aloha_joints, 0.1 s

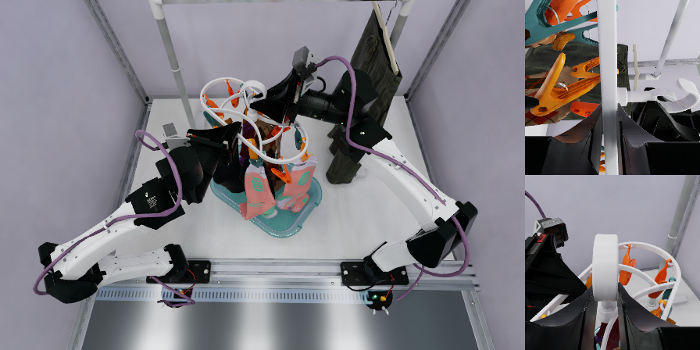R joints 37 83 89 7 -41 8, 271 42 487, 19 97 18, 98 -19 1, 17. L joints -59 53 66 -15 -45 -86, 241 92 435, 97 -25 -3, 1 -9 100, 12. Camera -184 7 962, 49 3 -87, 1 -100 -3
[-1.031, 0.930, 1.149, -0.264, -0.778, -1.509, 0.14, 0.640, 1.441, 1.558, 0.117, -0.718, 0.140, 0.19]

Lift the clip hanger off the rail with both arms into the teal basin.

[-1.114, 0.930, 0.959, -0.081, -0.888, -1.556, 0.00, 0.576, 1.410, 1.354, 0.309, -0.846, 0.203, 0.00]
